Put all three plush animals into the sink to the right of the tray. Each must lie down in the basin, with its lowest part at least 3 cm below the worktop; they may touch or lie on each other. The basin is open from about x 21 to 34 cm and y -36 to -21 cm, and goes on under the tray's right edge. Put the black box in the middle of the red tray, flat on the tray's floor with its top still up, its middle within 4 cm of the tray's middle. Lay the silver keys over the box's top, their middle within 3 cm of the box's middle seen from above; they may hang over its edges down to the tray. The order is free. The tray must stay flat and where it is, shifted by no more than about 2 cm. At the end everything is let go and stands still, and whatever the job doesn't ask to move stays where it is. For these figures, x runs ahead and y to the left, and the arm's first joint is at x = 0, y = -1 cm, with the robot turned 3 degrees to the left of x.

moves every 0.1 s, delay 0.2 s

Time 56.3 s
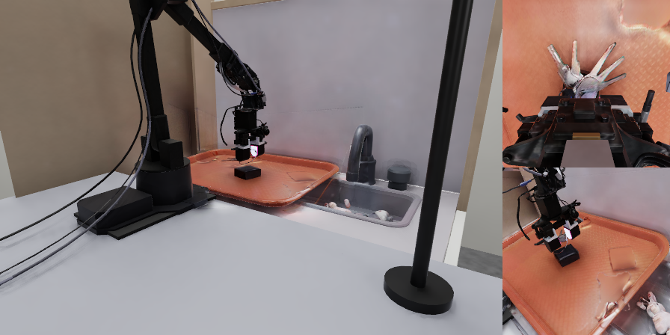C516 R499551441501600500437500423022

R503506490
R501505492
R500507494
R501509496
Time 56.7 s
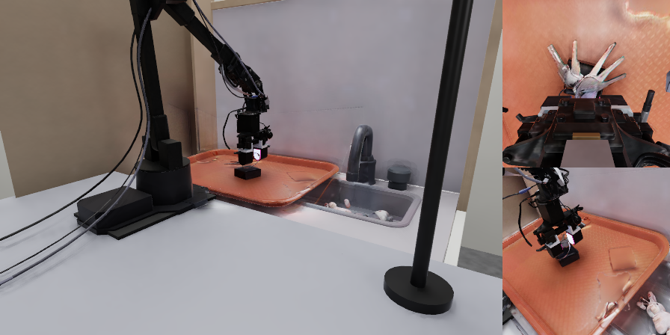C516 R500553438501600500436501423022

R500510495
R500508495498499501516
R499506495497499501516
R499504496498499501512
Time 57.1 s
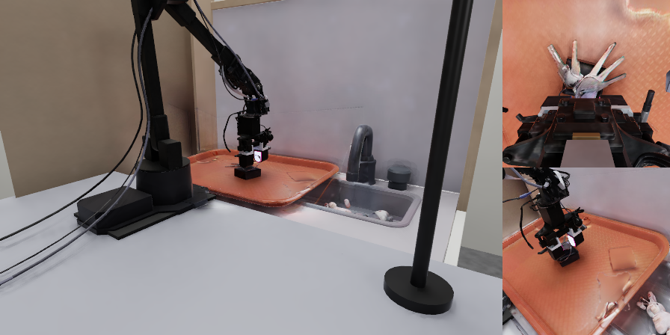C516 R501554438502600501436502423023

R499504496
R500504496
R500504496
R499503497
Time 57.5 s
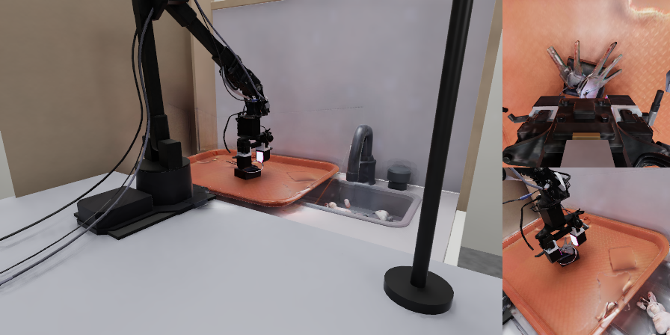C516 R501554438501600501436502423036

R499502498
hold
hold
hold
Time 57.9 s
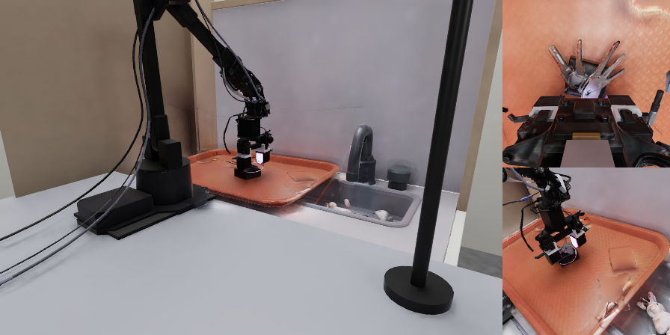C516 R501555437501600500437500423036

R499488501500499499500
R499475503
R498463502
R499455500502499498500
R498451496502500497500
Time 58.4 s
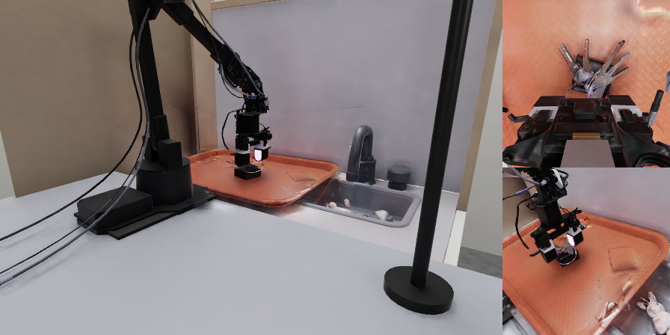C516 R500551436500600498437498422036

R498450493502501498500
R500469496
R501488501
R500497501
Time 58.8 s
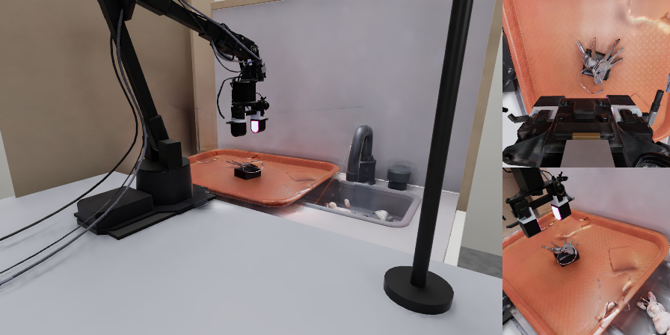C516 R498534434501600498438499422036

R500497501
R500497501
R500497501
R500498501
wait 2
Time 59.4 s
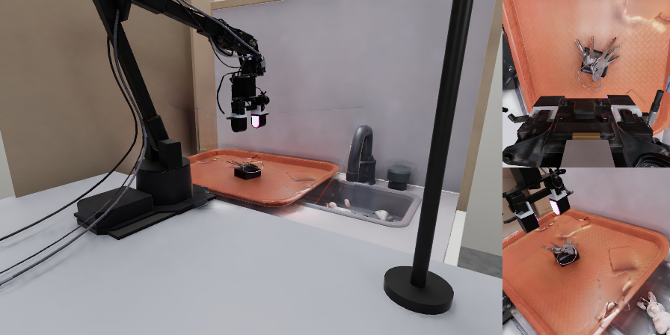C516 R498532434502600499438500422036

hold
hold
hold
hold
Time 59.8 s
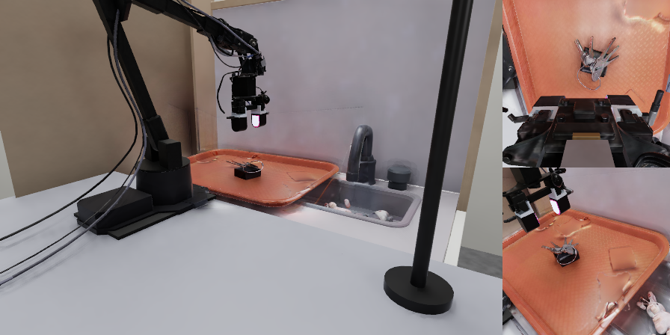C516 R498532434502600499438501422036

hold
hold
hold
hold
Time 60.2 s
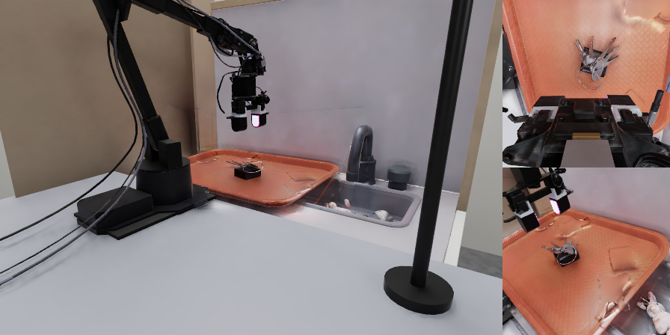C516 R498532434502600499438501422036

hold
hold
hold
hold
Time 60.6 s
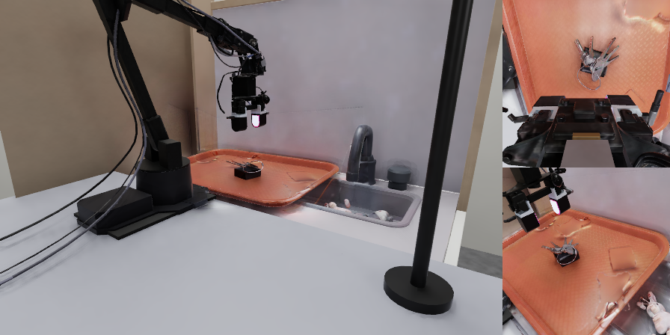C516 R498532434502600499438501422036

done
